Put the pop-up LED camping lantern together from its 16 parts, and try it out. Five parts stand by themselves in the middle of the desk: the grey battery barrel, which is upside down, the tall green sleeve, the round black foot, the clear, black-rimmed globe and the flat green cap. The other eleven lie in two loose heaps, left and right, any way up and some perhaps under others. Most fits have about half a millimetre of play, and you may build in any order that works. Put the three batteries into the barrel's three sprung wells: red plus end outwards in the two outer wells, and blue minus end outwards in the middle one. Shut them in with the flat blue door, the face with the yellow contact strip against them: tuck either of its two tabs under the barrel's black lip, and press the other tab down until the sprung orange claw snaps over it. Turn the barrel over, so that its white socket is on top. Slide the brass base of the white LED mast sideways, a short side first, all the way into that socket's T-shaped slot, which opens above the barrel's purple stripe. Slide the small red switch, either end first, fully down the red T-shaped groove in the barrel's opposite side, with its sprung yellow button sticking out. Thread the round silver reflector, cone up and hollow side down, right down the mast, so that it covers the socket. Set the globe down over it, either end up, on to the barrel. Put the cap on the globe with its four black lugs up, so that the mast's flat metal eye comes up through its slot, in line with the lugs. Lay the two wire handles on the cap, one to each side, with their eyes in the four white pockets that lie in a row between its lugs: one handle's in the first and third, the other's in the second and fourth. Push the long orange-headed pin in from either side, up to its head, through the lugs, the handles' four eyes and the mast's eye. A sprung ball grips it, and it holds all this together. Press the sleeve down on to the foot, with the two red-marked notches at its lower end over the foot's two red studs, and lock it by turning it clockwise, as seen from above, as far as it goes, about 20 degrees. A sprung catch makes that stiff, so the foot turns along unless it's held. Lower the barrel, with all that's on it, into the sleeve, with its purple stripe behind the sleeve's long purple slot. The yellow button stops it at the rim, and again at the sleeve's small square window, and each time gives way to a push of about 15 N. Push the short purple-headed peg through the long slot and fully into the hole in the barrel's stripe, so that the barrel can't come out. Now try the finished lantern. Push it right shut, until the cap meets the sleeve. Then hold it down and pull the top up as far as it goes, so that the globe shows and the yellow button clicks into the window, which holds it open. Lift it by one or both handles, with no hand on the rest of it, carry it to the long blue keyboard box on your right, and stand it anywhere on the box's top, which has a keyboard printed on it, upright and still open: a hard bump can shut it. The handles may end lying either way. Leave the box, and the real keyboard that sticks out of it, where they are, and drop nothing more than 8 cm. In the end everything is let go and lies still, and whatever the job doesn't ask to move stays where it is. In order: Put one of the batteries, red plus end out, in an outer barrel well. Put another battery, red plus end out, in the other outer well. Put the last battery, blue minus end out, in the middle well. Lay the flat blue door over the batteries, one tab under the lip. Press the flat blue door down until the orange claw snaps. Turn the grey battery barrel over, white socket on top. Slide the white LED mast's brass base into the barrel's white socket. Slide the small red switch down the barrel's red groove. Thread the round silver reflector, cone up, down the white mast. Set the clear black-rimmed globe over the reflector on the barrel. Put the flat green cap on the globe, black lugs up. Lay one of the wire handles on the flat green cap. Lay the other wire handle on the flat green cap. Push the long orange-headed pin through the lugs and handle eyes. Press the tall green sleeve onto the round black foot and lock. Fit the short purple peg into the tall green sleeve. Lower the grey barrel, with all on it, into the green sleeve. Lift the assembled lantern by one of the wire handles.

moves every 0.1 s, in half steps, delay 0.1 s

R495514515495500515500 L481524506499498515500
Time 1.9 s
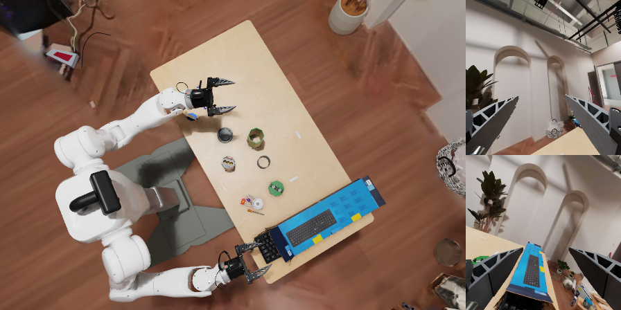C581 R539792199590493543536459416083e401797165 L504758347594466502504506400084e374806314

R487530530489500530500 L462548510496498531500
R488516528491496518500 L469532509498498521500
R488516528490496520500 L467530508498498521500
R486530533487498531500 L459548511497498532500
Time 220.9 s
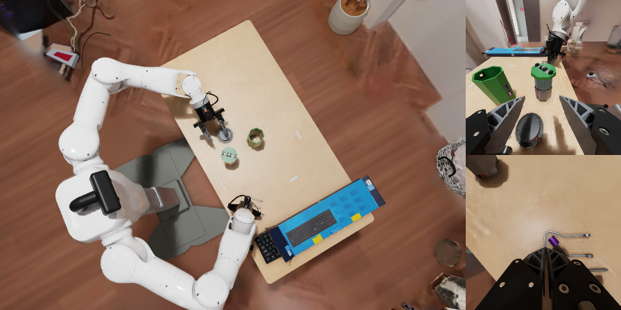C581 R518851246508594533597500476003e488731177 L487819318546550427415501447060e384755360

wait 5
R500470500
R499440502
R497424510500484500498
R488428514499468502498
R492434516500464500498e492472494
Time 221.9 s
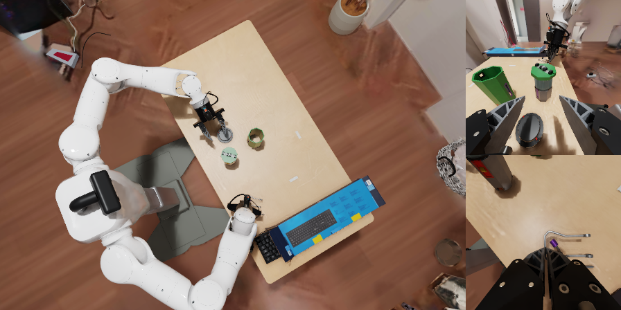C581 R517840247505594534599501484003e486726175 L487819318546550427415501447060e384755360

R491440518500464500498e494476499
R487442521500464500498
R490442524500462500498
R487446527500462500498
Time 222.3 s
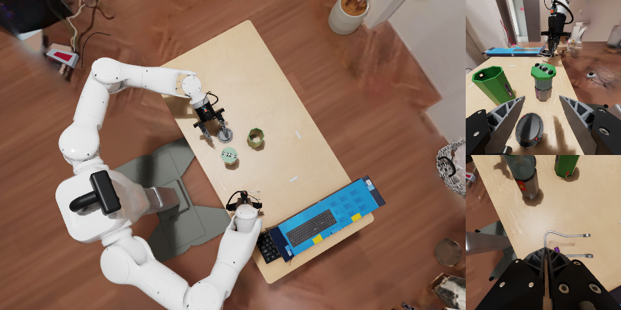C581 R514828251495594534599502511003e485720176 L487819318546550427415501447060e384755360

R486448529498462499498
R481450533498462499498
R480450539498462499498e502482528
R477454542500462500498e504488531
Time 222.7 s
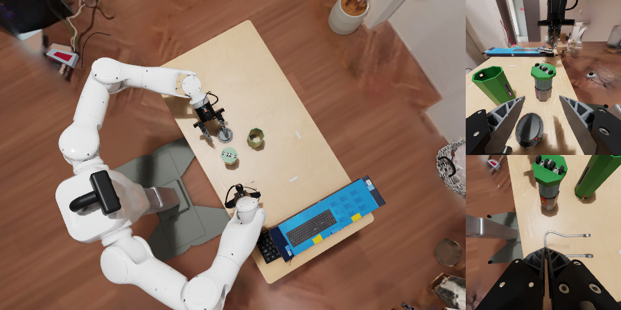C581 R510818257485594530592503538003e485714182 L487819318546550427415501447060e384755360

R474456547502462501498
R475462546498462499498
R477464547498462499498
R477474542500462500498
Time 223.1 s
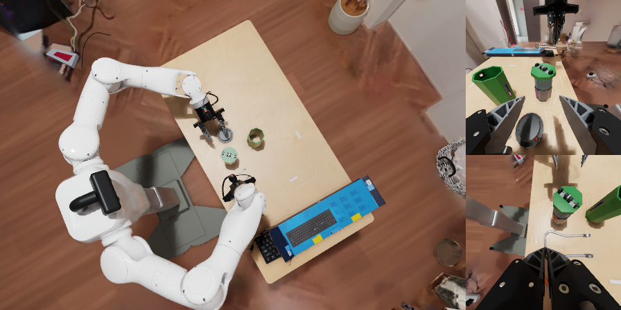C581 R504809267476594524578504562003e486711190 L487819318546550427415501447060e384755360

R481482538500464500498
R482494531498464499498
R484498528498462499498e509516540
R485506521499462502498e511522537
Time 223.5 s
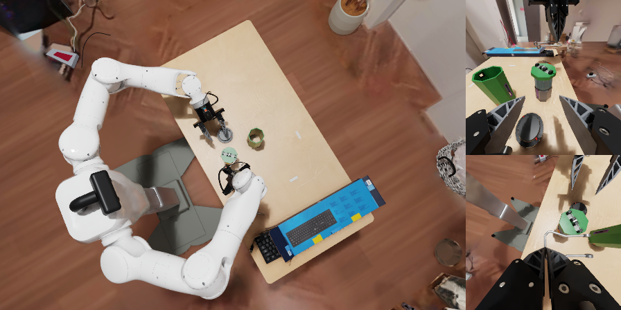C581 R500806274471594517559504581003e487710200 L487819318546550427415501447060e384755360

R488510523499462502498
R489516521498462499498
R489516521500464500498
R492520512499476502498
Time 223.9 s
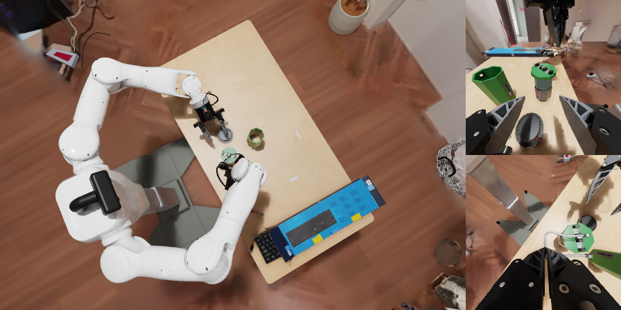C581 R497808278466594508534504594003e488714208 L487819318546550427415501447060e384755360

R497520505498490499498
R500518500498494499498
R500516500
R500516500500496500498
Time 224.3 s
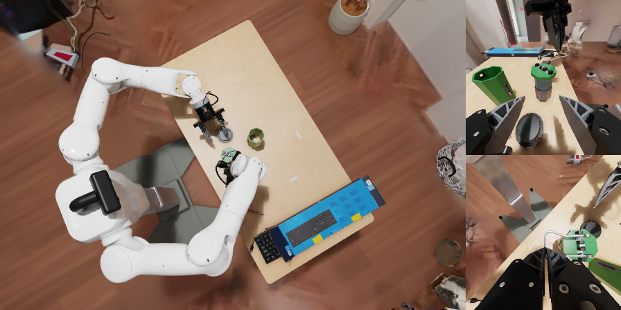C581 R496812280465594505526505597003e488717212 L487819318546550427415501447060e384755360

R500516500500494500498
R502516501
R503510499
R502504496
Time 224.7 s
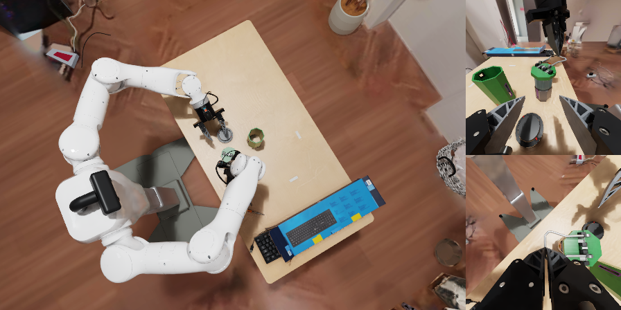C581 R496814281465594504523505597003e489718214 L487819318546550427415501447060e384755360

R502502496
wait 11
R502502501
R502504501502498501498
R502506501
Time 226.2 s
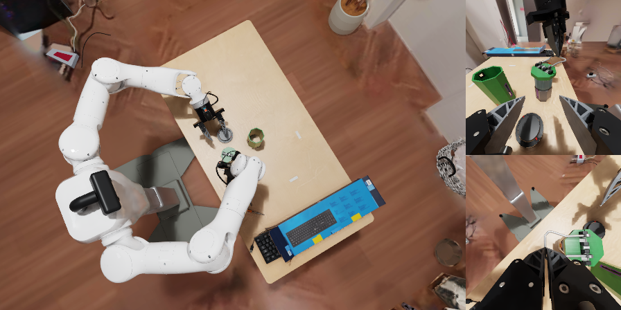C581 R496815280465594503523505597003e489718214 L487819318546550427415501447060e384755360

R500508500
R500506500
hold
hold
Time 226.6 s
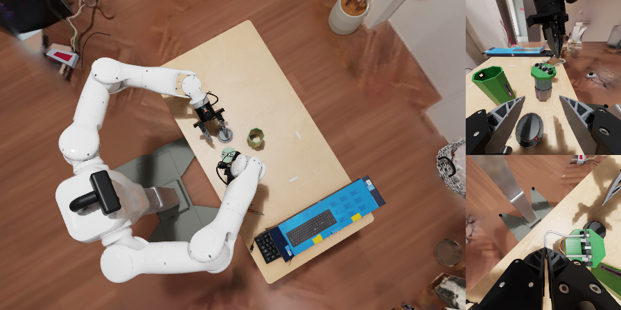C581 R496816280465594504522504597003e489719214 L487819318546550427415501447060e384755360

R500502500
R500504500
hold
R500504500
hold
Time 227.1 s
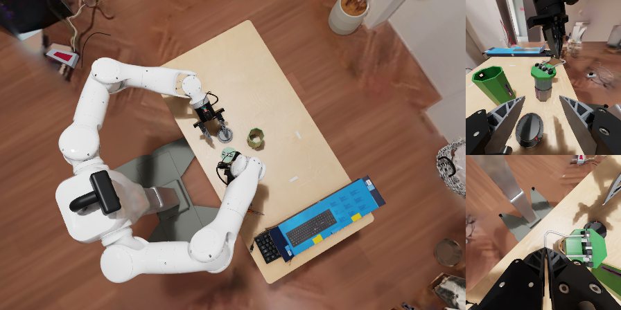C581 R496817280465594504522504597003e489719214 L487819318546550427415501447060e384755360

R500504500
R501504503
R499504502
R499504502
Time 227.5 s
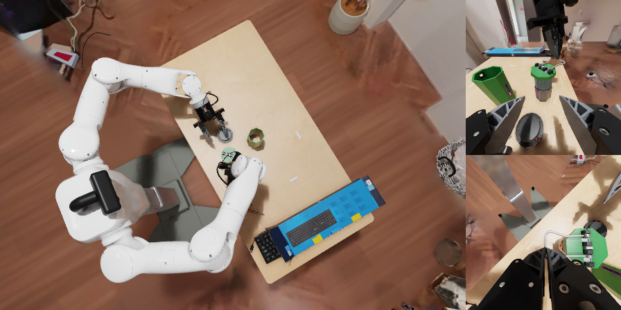C581 R496817280465594504522504597003e489720214 L487819318546550427415501447060e384755360

hold
hold
hold
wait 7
R500500500500500500514 L500500500500500500460
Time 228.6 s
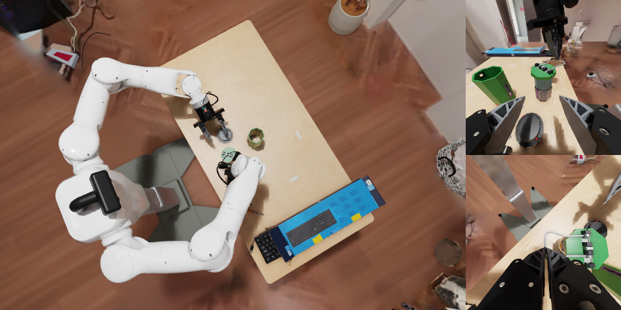C581 R496818280465594504522504597003e489720214 L487819318546550427415501447060e384755360

R500500500500500500508 L500500500500500500460
R500500500500500500505 L500500500500500500472
L500502500500500500491
R501480498502504501500 L485508526507502504500
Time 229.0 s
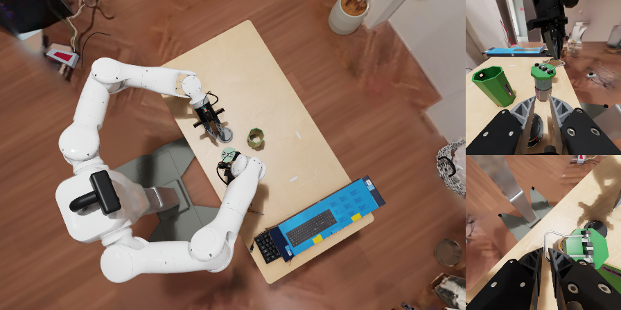C581 R496818280465594504522504598011e489720214 L487819318546550427415501447021e384755360

R501460498503506504500 L470512552516504508500
R504452500503506504500 L470512565518504509500
R506470501506512505500 L470510563517506506500
R510486498511520510500 L468514564519506507500
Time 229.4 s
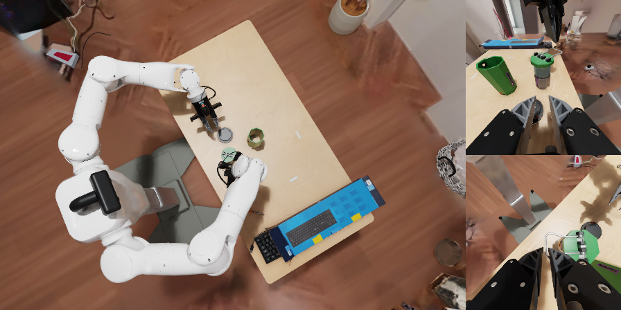C581 R496812280463593507525503597011e489718211 L481822327541558430413501450021e383753360

R512494495513522511500 L468514564518504509500
R509498496512522513500 L469512563518504509500
R506500496512522513500 L467514566519504507500
R508500497512522513500 L468512564519504507500
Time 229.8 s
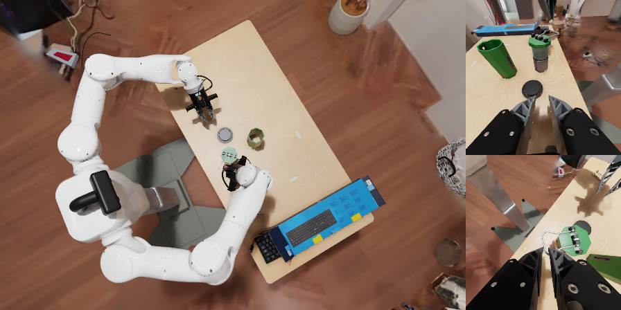C581 R498811280458589520539498592011e490719204 L474825339535569437411502454021e381750361

R506498496512520513500 L468512564518504509500
R509498496512522513500 L468512564518506509500
R509498496510522512500 L469512563517504506500e494502499
R509500496512522513500 L467512562517504506500e493502501
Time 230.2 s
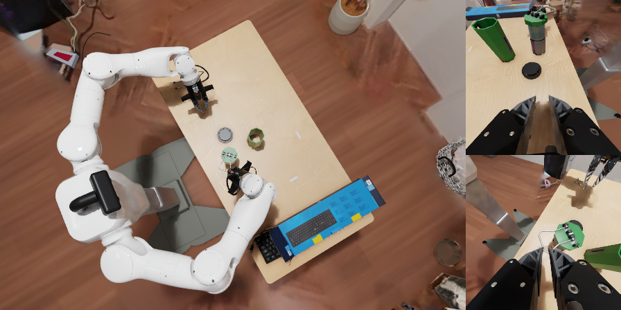C581 R500811279455583533553495585011e490722198 L468827352528579445409503458021e380748361

R508498497512522513500 L466512563518504509500
R507500495512520513500 L467512562518506509500
R508498497512520513500e497526461 L469510563517506506500
R508498497512522513500 L465514565518506509500
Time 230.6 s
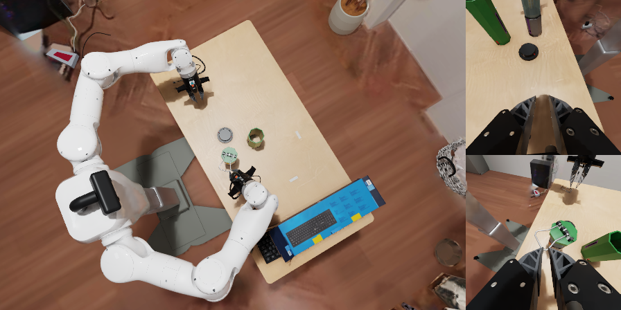C581 R502811279454576546565493575011e490726191 L461830364521587455407503462021e380748361

R508498497512522513500 L467512562518504509500
R506498496512522513500 L470512561519504507500
R509498496512522513500 L467512562519506507500
R509498496512520513500 L464512563516504508500
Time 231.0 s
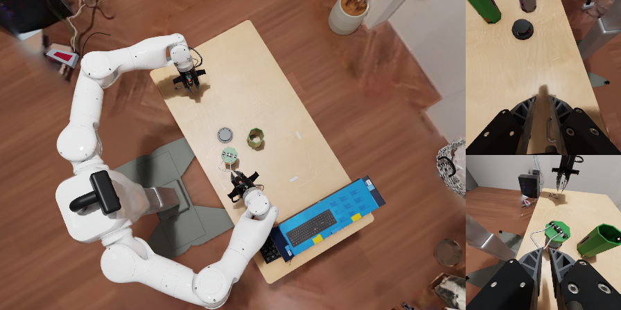C581 R503811278456568559577494564011e490730184 L454833377515593466406502466021e380747362

R509498496510520512500 L468512560516504508500
R506498496511518510500 L470510555516504508500
R506498496509516509500 L479508543513504506500
R505498498507512508500 L482506536511504505500
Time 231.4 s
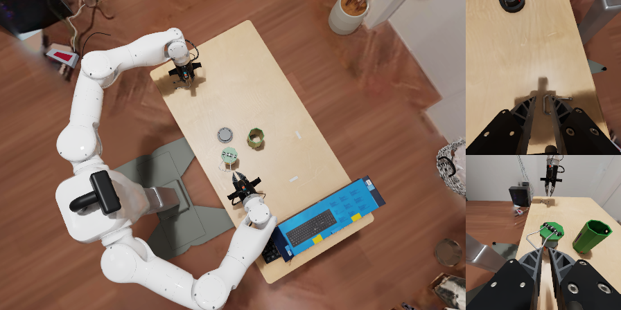C581 R505811278460560569585496553011e488733179 L447835389508597476405501470021e380747362

R503498499504508504500 L488506523507502504500
R504498497504510504500 L495512515
R505496498506512505500 L497516510504502502500
R505498498506510505500 L494520508
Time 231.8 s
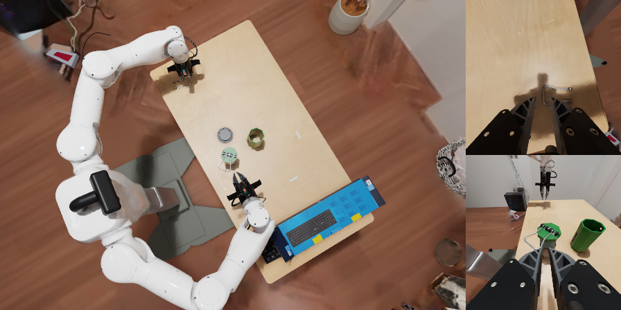C581 R506811277463556574589497546011e487734176 L445837393506598480404500471021e381747361

R503498499506508505500 L496518504
R503496499504508504500 L495516506502500501500
R504496497504508504500 L495516506504502502500
R504496497504508504500e495514484 L496516504
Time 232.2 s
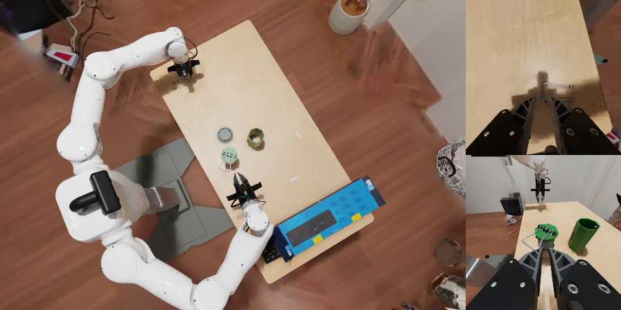C581 R507811277466553578591498541011e487735174 L444840395506598482404500471021e382748361

R504498497504506504500e496514487 L496512503
L497506501
hold
hold
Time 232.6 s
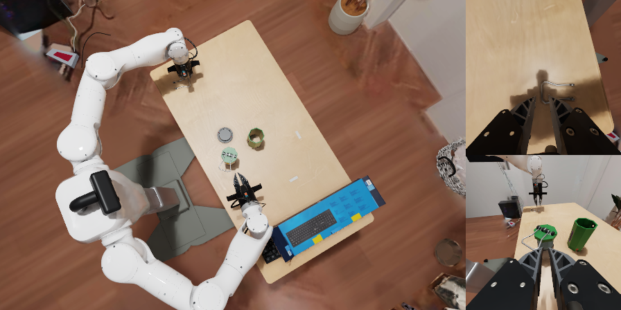C581 R507811277467550580592500538011e486737172 L444841395505598482404500472021e383749361

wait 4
L499516502502496501500
L499530502502494501500
L497528501
L497522501500496500500
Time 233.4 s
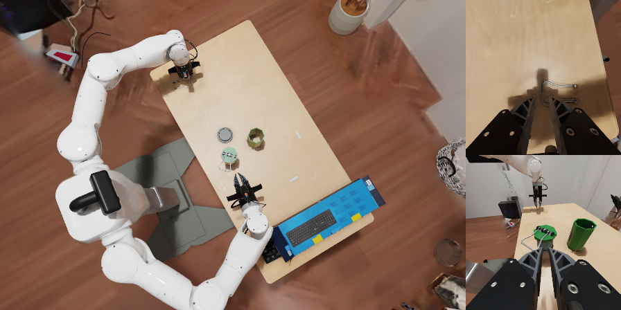C581 R507810277467550580593500538011e486737172 L444845395505598483405500470021e384750361

L500518500
L498518499
L500512500
L500512500
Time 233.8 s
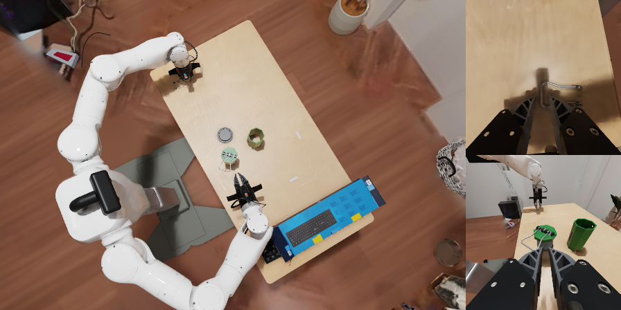C581 R507810277467550580593500538011e486737172 L444849396505599484405500469021e385751360

L501514498
L499516497
L499510497
L500504500
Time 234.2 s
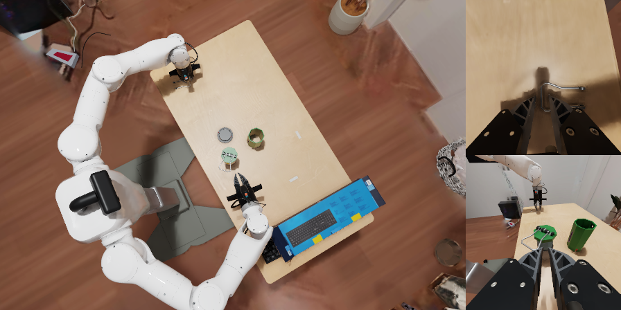C581 R507810277467550580593500538011e486737172 L444851395505599484405500469021e386752360

hold
hold
hold
hold
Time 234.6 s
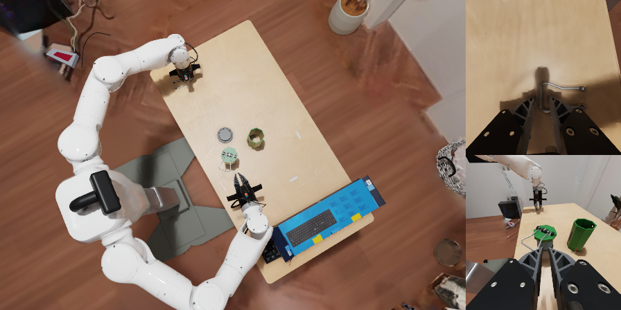C581 R507810277467550580593500538011e486737172 L444851395505599484405500469021e386753360

hold
L501500498500500500480
L501500498500500500480
L500500500500500500491
hold
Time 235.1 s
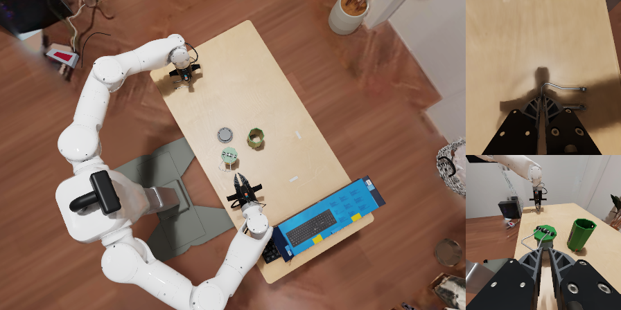C581 R507810277467550580593500538011e486737172 L444851395505598483405500469003e386752360

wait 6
L500472500
L501444498
L521420481501488498498
L537414462502476496498
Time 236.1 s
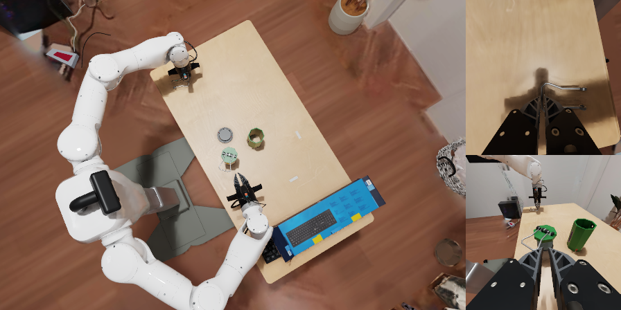C581 R507810277467550580593500538011e486737172 L443845394504599484406499466003e383750361

L548412444500472496498
L548416439500470496498
L555424431502472496498
L557430426502476496498
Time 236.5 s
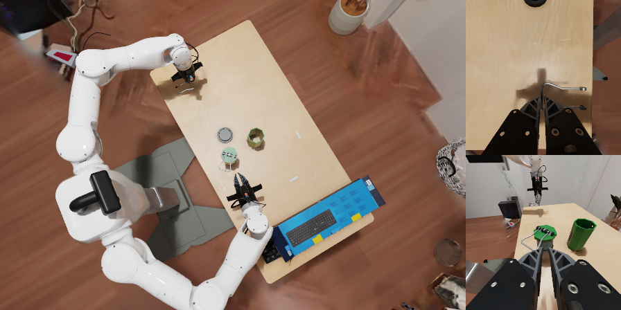C581 R507810277467550580593500538011e486737172 L452829384509599486416500446003e377744362

L555444431501482498498
L547456441501486498498
L544464444501486498498
L544468444499488497498
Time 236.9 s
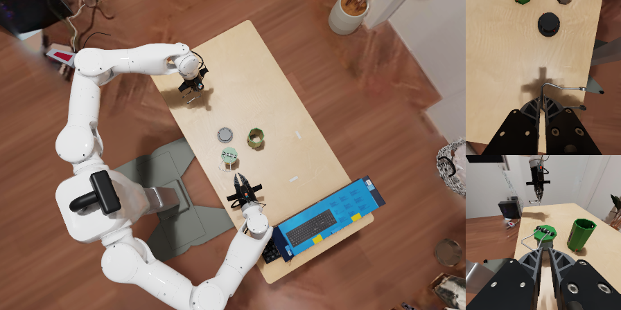C581 R507810277467550580593500538011e486737172 L461820371511599489425501434003e379742362

L547470443499490497498
L547472443501488498498
L547472441502490496498
L546474440502490496498
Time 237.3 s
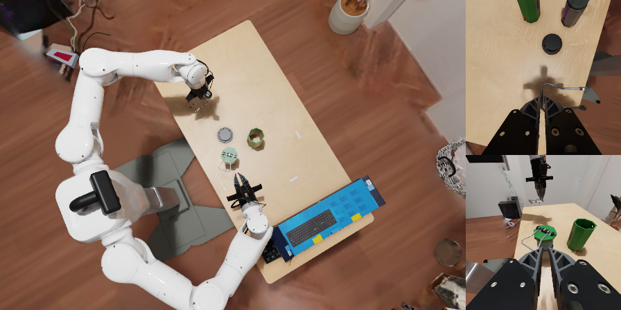C581 R507810277467550580593500538011e486737172 L470815360513599490432501427003e384741362

L546474440501490498498
L546476440501490498498
L548476439501488498498
L546478440501488498498
